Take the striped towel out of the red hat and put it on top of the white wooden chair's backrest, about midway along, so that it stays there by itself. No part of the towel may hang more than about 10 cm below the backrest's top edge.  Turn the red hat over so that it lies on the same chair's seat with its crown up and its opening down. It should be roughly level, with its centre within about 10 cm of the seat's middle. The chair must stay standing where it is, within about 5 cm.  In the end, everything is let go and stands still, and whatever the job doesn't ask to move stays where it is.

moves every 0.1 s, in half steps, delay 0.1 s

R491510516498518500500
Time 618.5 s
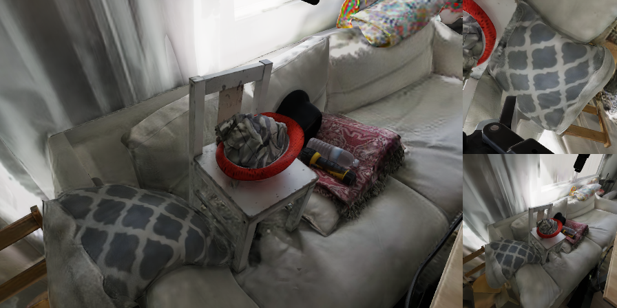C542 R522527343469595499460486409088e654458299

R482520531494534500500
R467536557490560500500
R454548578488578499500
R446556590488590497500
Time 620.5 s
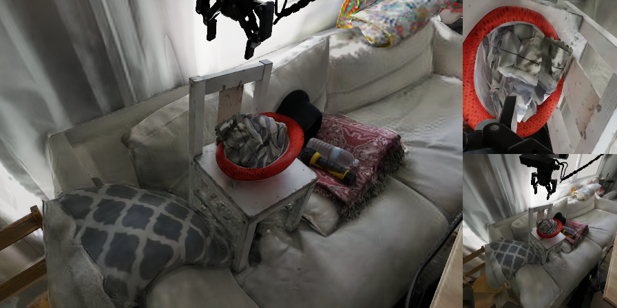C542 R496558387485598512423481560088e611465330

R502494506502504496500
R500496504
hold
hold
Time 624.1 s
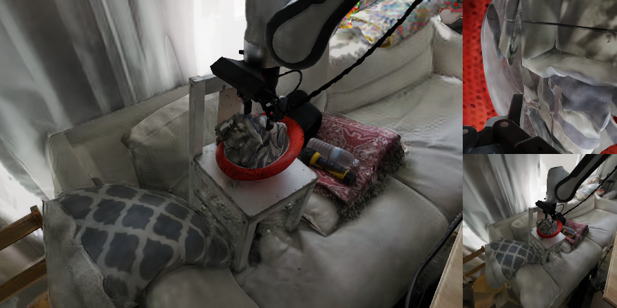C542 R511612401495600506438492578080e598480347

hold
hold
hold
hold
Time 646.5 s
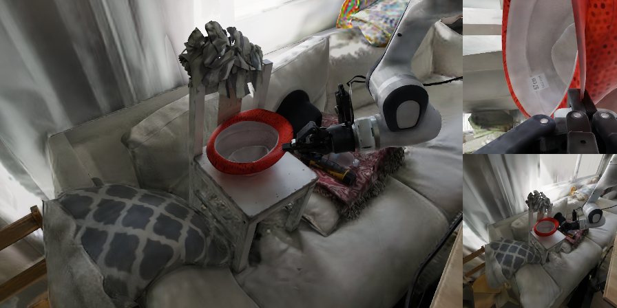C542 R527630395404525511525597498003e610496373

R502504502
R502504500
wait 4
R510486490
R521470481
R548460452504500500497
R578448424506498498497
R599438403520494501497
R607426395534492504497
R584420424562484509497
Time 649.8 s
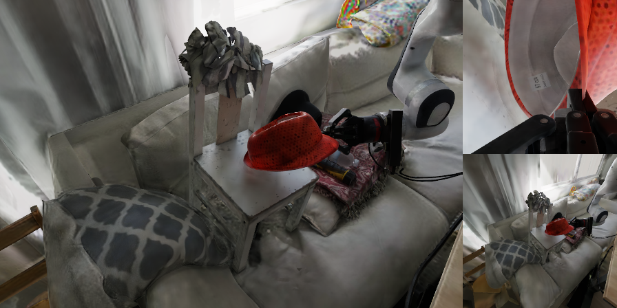C542 R550627405401495485499407537003e614515383

R473508555562486535497
R456512550537490528497
R448514540519490525497
R461512526509494520497
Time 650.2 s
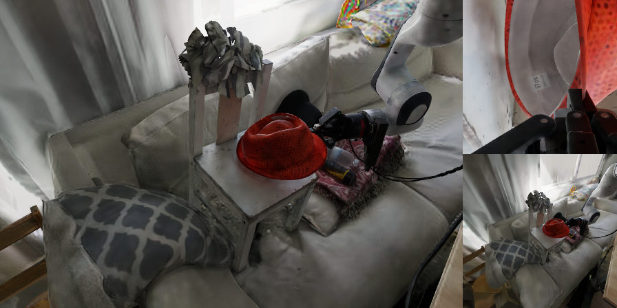C542 R543632414403492478506401513003e613526386

R475512519503496516497
R491500512501500514497
R504488506499500512497
R508482504497502512497
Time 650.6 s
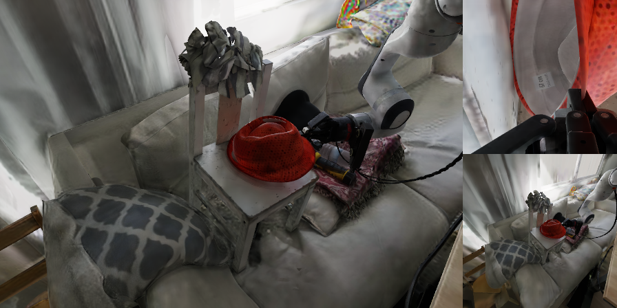C542 R539636416403490476508401510003e613533386

R510478502497502512497
R512476501496502510497
R512476501496502510497
R512476501496502510497
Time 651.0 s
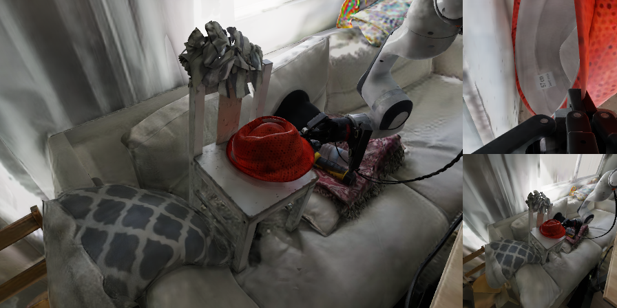C542 R539636416403489476509401510003e613534387

R512476499498500510497
R510478496498500508497
R506486492
R502492490
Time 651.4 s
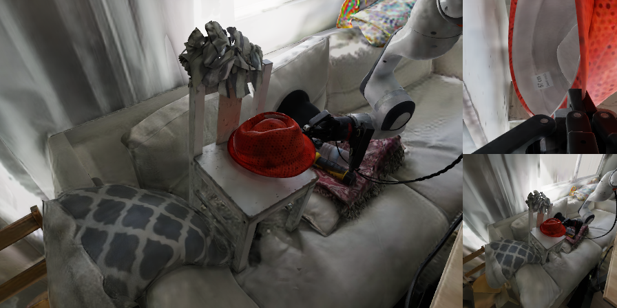C542 R540634418404485479513401511003e615535387

R501496488
R500498490
R500498494
R500498496
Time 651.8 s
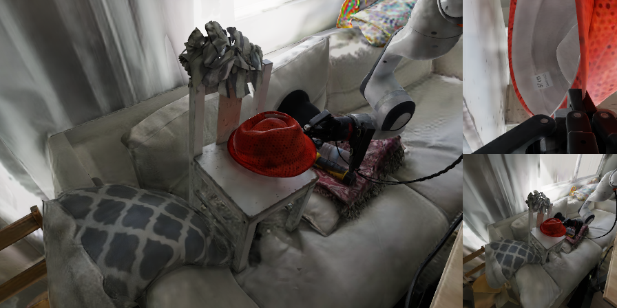C542 R540634417404484477513402512003e615535387

hold
hold
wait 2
R502500500502500500514
R504502500502500500509
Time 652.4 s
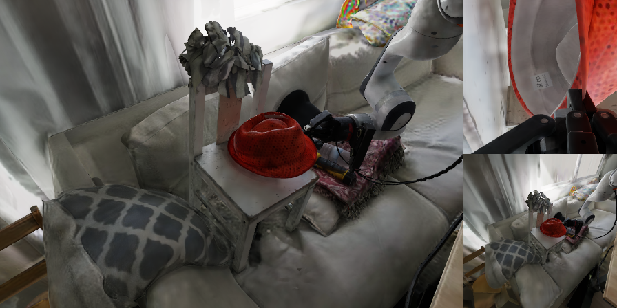C542 R540634416404484477513402512004e615535387

R506518500502500500517
R510534502502500498508
R512550503502500500517
R512564505502500500510
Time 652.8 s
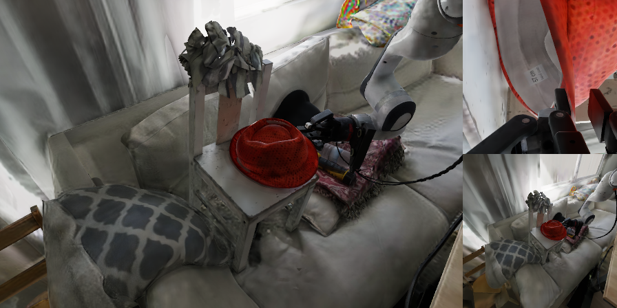C542 R541634416404485477513402512024e615536387

R510570506502500500518
R506570508502498500510
R504562508504498500521
R504554510504498500513
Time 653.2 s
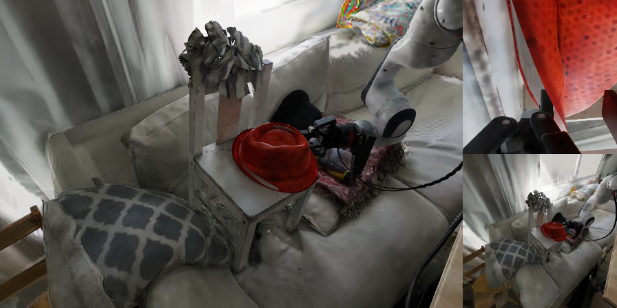C542 R542641416404485478513402513044e616541388

R504546510504498500522
R504542510502498500512
R504534510502500500511
R502528510
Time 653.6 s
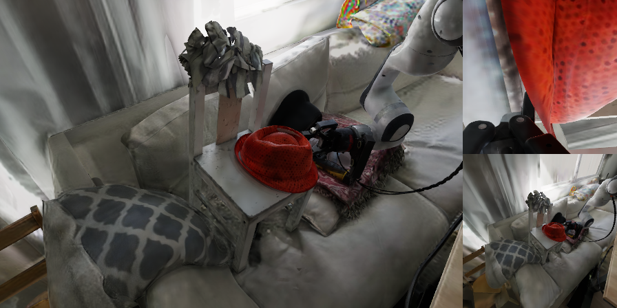C542 R543645416404485477513402512066e617545388

R500524508
R500522508
R500520508
R500522508
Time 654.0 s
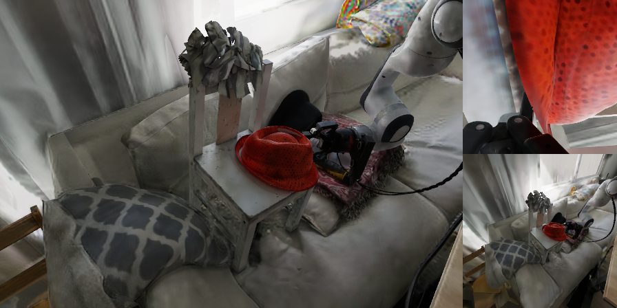C542 R543645416404485477513402512066e617546388

R500520506
R500516504
R498510502
R498504502
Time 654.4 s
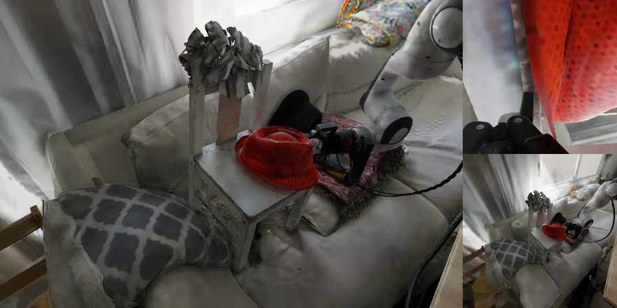C542 R543648417404485477513401511066e617548387

hold
hold
hold
hold
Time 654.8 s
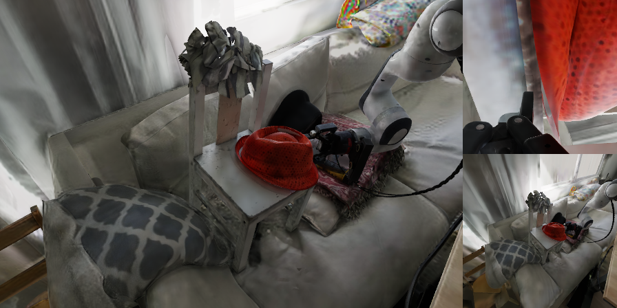C542 R543648417404485477513401511066e618549388

hold
R518500505
R536502510500500500500
R563502517
R585504522
R599498525
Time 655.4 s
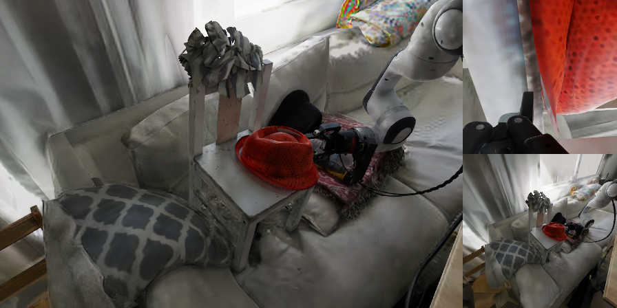C542 R549649419404486478512401511066e621549388

R605490523500500500500
R595460519502498490500
R585430514505498480500
R564410509505496476500
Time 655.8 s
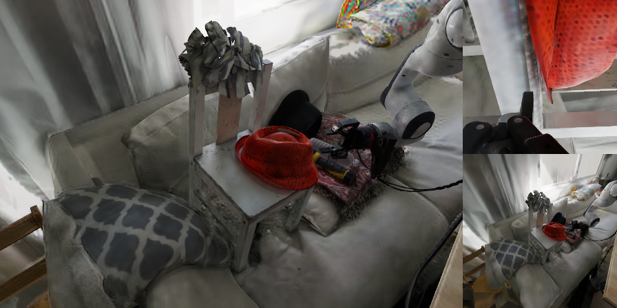C542 R565649423403491478507401509066e627545390

R544398504505498474500
R522420495503500480500
R505450486503500486500
R495476478500500490500
